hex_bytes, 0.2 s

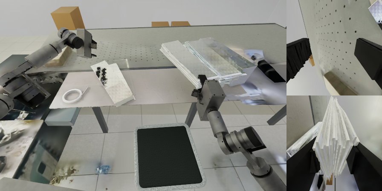R 250 394 466, 6 2 100, -1 -100 2, 32. L -331 427 842, 8 64 76, -7 77 -64, 72. Base. Head 8 46. Camera 550, -1 72 70, 100 2 0

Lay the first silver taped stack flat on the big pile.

78F84B81C8087B87FBFFF808804813800800800008800800800800800
